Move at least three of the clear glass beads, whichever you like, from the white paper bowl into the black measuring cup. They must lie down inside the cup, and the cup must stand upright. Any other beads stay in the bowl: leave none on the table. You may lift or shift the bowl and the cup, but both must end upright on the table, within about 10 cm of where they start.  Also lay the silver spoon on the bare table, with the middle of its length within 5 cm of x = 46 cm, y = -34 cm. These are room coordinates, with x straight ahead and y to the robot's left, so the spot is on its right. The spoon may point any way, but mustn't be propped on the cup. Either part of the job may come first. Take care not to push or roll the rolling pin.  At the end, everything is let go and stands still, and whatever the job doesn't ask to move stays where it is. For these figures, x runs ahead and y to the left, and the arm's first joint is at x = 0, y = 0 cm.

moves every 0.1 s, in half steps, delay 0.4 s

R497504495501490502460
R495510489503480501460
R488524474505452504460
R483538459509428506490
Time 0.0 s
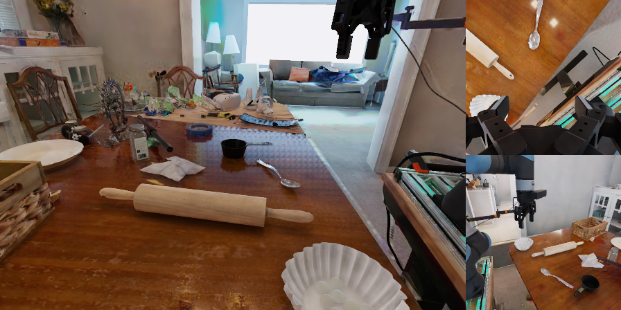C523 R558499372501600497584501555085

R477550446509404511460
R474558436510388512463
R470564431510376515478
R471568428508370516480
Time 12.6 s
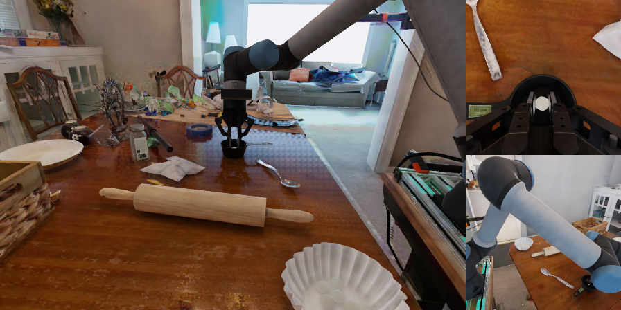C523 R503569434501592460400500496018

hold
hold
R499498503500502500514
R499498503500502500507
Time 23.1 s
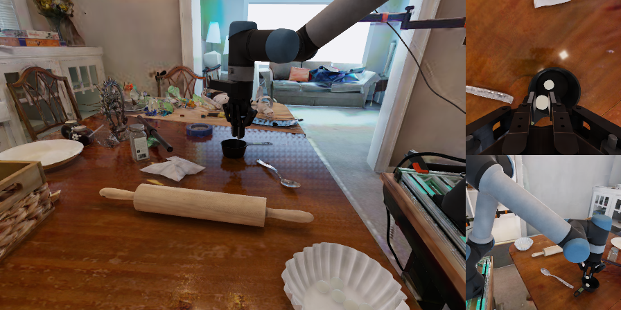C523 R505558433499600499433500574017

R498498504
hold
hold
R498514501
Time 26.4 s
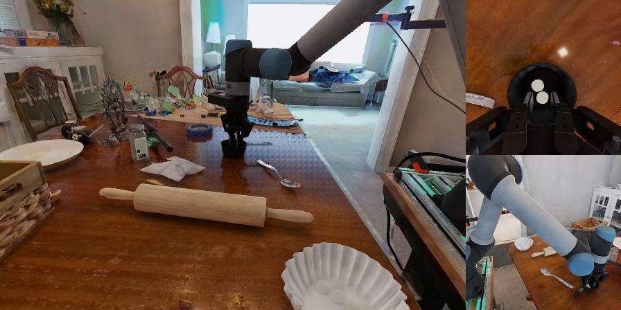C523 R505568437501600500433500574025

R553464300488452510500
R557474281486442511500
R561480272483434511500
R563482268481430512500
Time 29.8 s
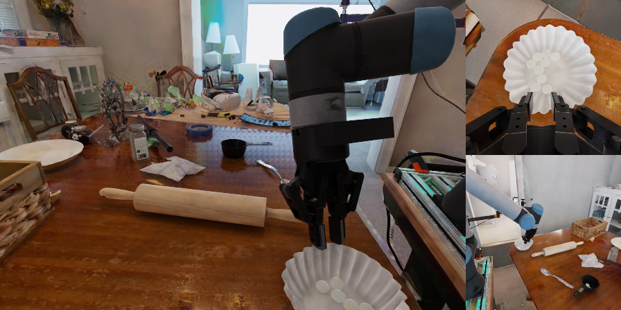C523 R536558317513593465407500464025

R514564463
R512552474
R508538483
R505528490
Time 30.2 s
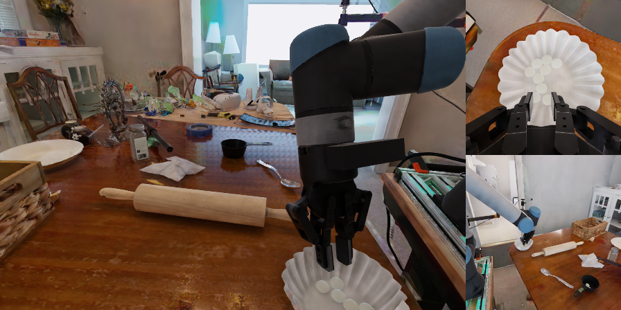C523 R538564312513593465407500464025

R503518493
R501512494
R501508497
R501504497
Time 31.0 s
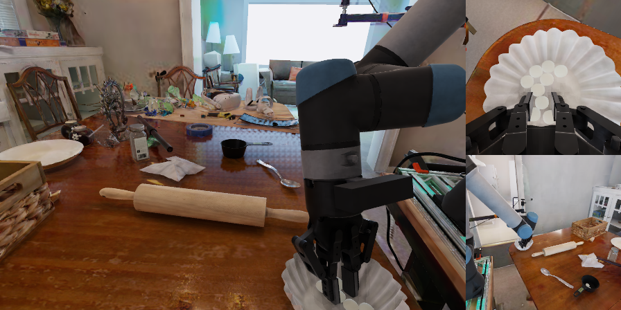C523 R540573308513593465407500464025

R500502500500500500475
R500502500500500500475
R500502500500498500475
hold
R500502500500500500483
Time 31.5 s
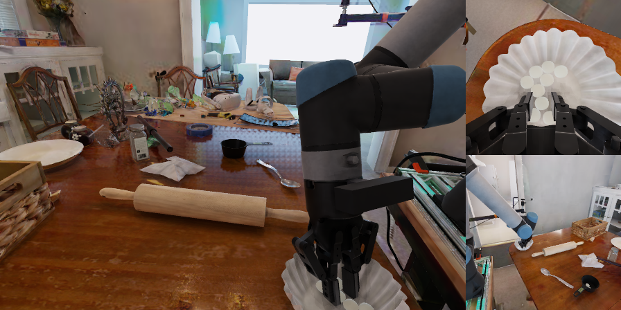C523 R540573308513593465407500464025

R499498503500500500482
R499498503500500500482
hold
hold
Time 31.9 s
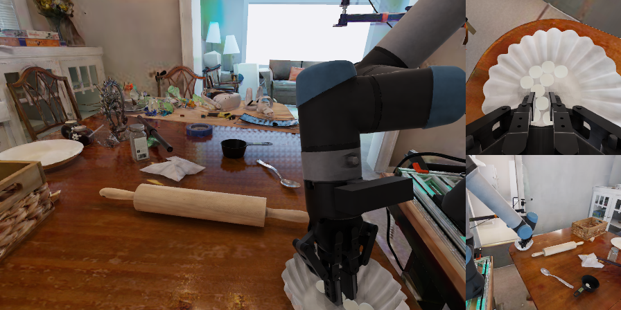C523 R540573308513593465407500464018

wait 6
R499482503
R499468503
R498428504
R495392508
R485382536
R477382564503498501490
R463402613507496503490
R452422656509494504490
R443438690513492506490
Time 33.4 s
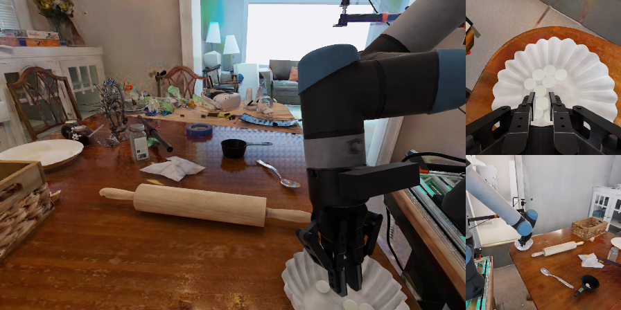C523 R540567308514593465407500464018

R435446712514492508490
R434460724517490508490
R431472731518490510490
R433490734518488510490
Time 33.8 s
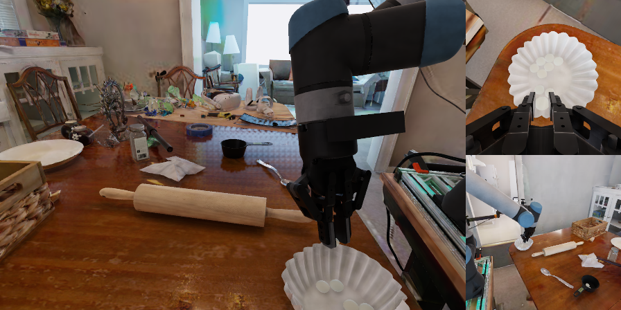C523 R536554322514593467407501462018

R432502735520488509490
R433512737520488509490
R433518737521488510490
R433520737519490512490
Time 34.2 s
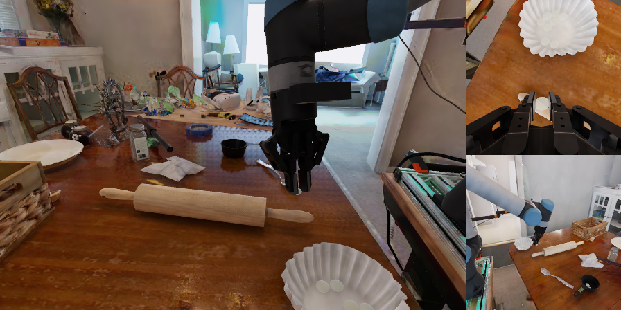C523 R528550348512596474409500458018

R433522737519490512490
R433522737519490512490
R433522737519488512490
R433522737519488512490
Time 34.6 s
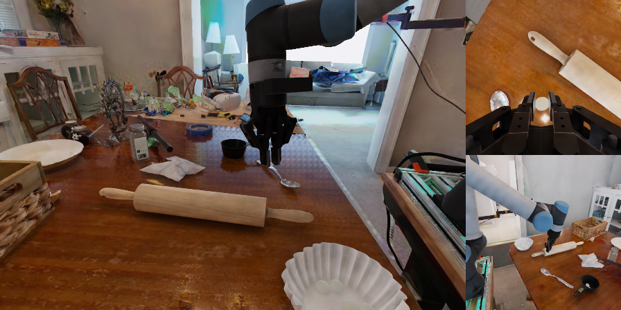C523 R521551372510598481411500454018

R433522737518488510490
R440520718518490510490
R445518701517490508490
R458514657514492508490
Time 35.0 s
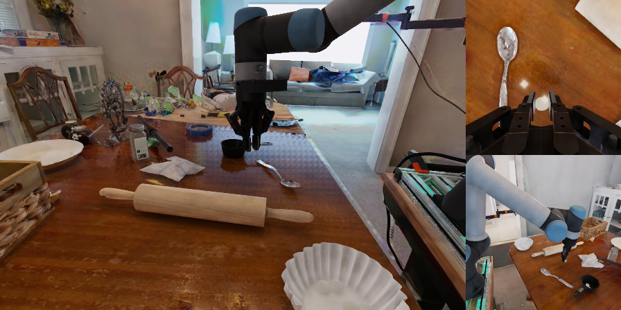C523 R511555403505599490414499449018

R467510623510494505490
R479506582507498503490
R487502551
R493500530
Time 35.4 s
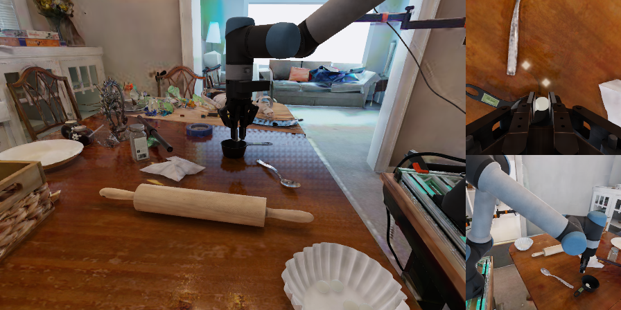C523 R505557425502600496416500446018

R497498518
R499498513
R499498510
R500498507
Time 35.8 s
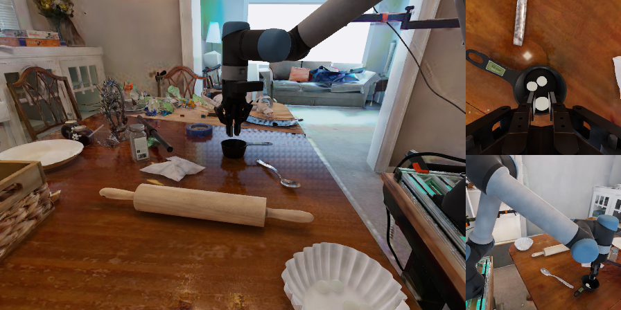C523 R502558436501600499417500444018

R500498504
hold
hold
hold
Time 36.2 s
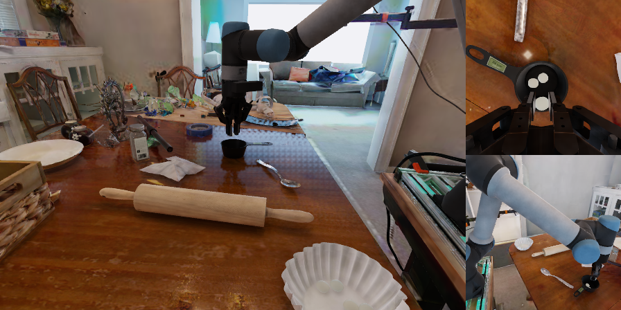C523 R502558438500600500417500445018

hold
R499514498
R502530499
R502554499
R502574496
R502572496
R504564495
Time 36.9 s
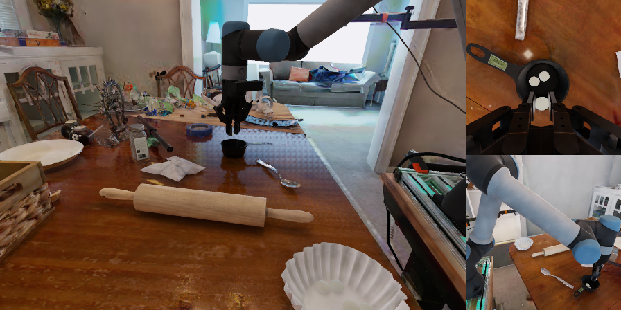C523 R502559438500600500417500445018

R504548495
R504534495
R504522495
R502516496
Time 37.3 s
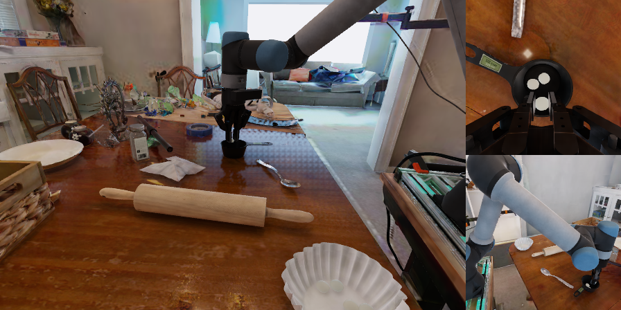C523 R501565438500600500417500445018

R502510496
R502508496
R502506496
R502506496
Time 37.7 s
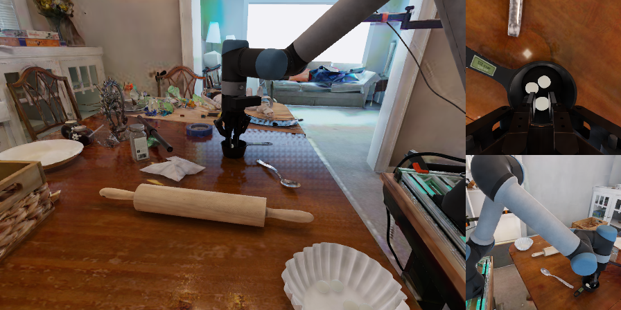C523 R501569438500600500417500445018

R502504496
R502504496
R502502496
hold
hold
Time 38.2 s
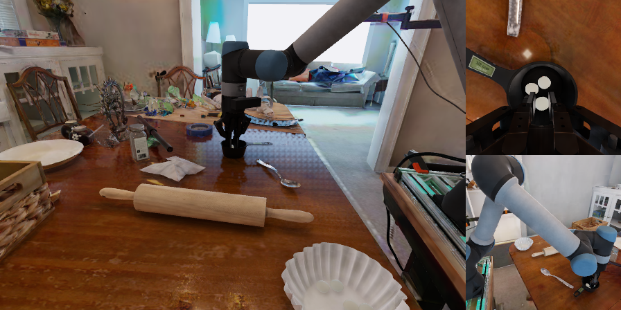C523 R502570438500600500417500445018

hold
hold
hold
R498498501501498502514
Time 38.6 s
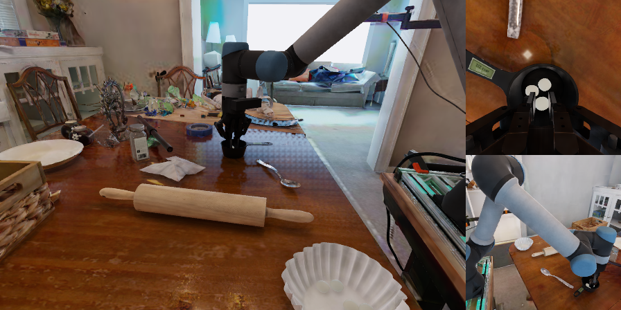C523 R502570438501600500417500445018

R498498501501498502507
R498482501501500502507
R498466501500500500507
R504430495500500500506
R509398492
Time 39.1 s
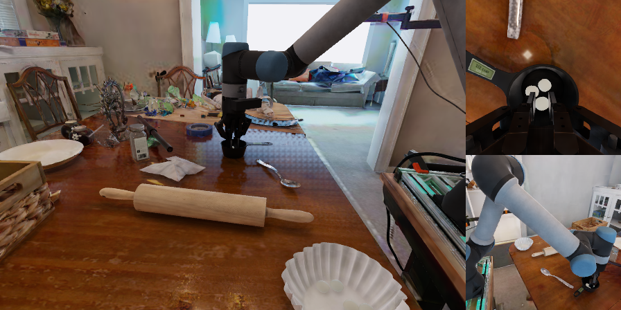C523 R502571438500600500417500445018

R532400465500506500500
R557412440500512500500
R594440402501520502500
R625466368500526500500
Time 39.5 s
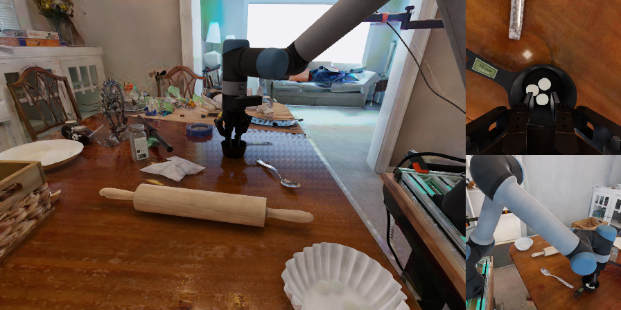C523 R502567437500600500417500444025

R635486358500528500500
R635496358500528500500
R610500383500524500500
R586502408501518502500
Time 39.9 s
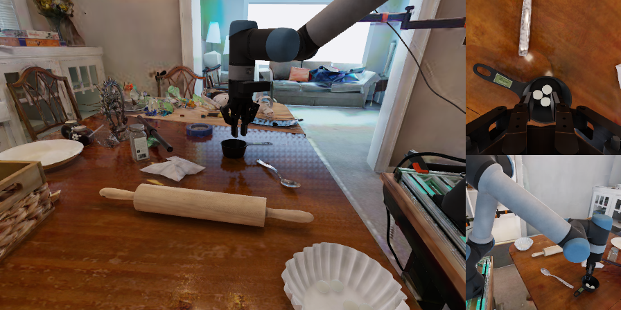C523 R510556429500600500414500449025

R556500439501512502500
R531500464501508502500
R516498480
R508498490
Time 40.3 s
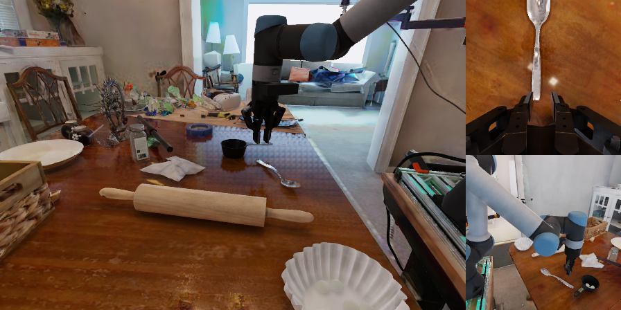C523 R525556413500600500409500459025

R504498495
hold
hold
hold
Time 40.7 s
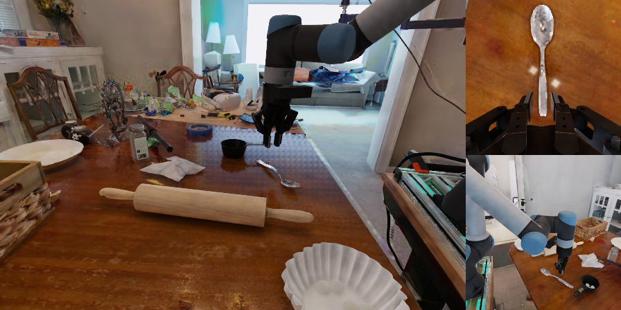C523 R529556409500600500408500462025

hold
hold
hold
R500512496499500498508
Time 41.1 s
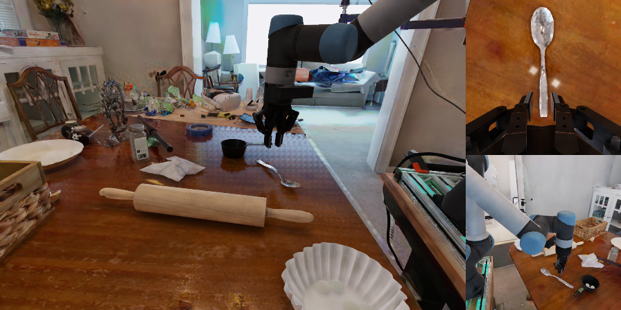C523 R530556409499600500407500462025

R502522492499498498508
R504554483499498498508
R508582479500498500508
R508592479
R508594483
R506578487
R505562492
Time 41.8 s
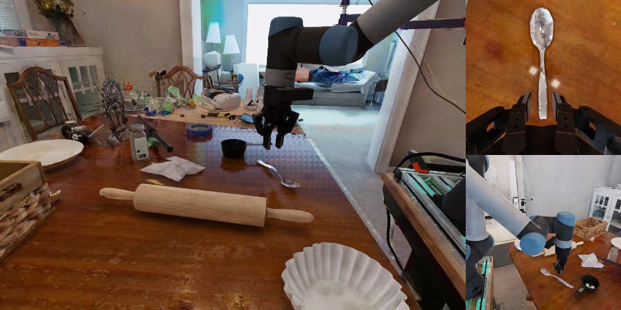C523 R530558408500600500408500462031

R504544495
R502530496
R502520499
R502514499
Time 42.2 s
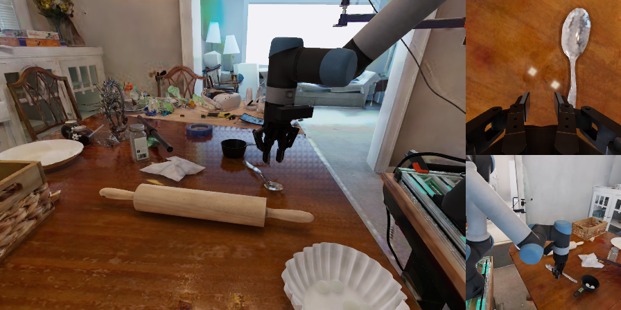C523 R530568406499600501408499461033

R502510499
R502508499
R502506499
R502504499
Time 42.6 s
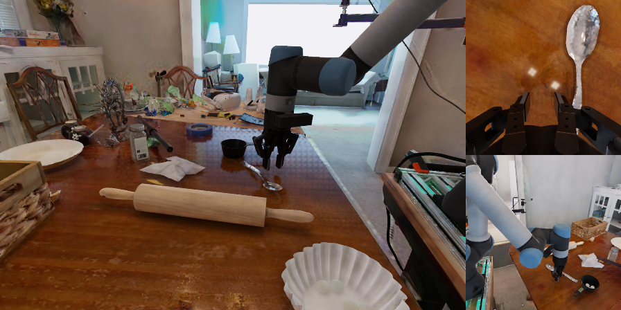C523 R530572406499600501408499461033

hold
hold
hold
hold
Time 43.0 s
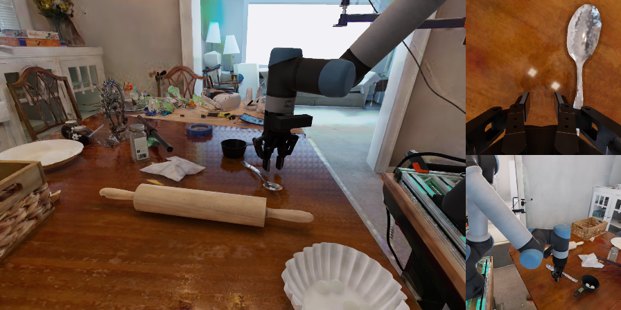C523 R531573405499600500408500461033

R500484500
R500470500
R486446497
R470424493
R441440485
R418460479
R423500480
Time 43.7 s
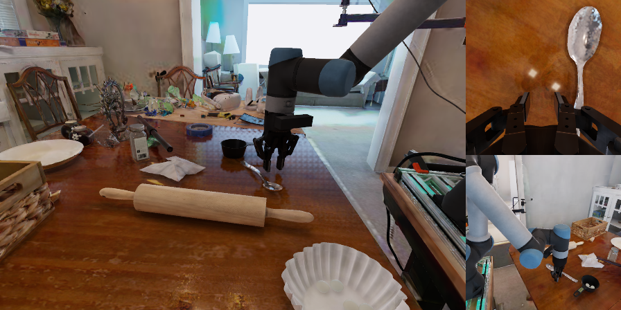C523 R531572405500600500408500461033

R435534484
R458546489
R473546496
R485536498
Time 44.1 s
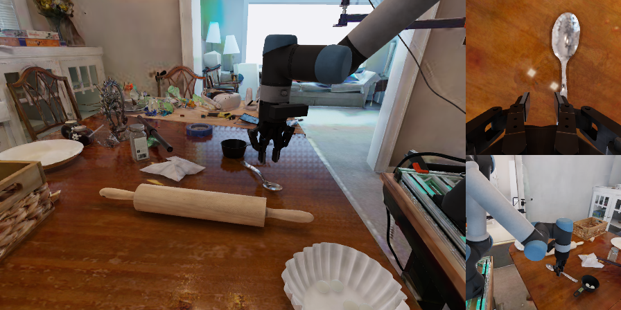C523 R525566403500600500408500461033

R491524501
R494514502
R496508500
R497504499
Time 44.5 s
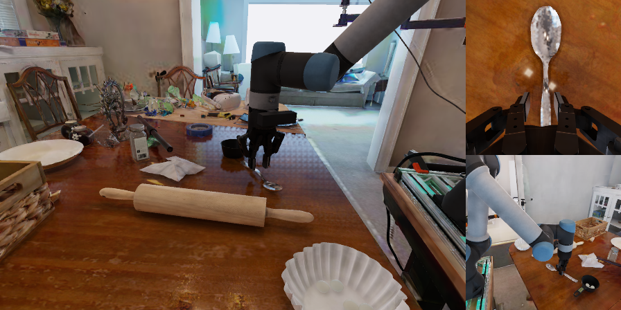C523 R519571402500600500408500461033

hold
hold
hold
hold
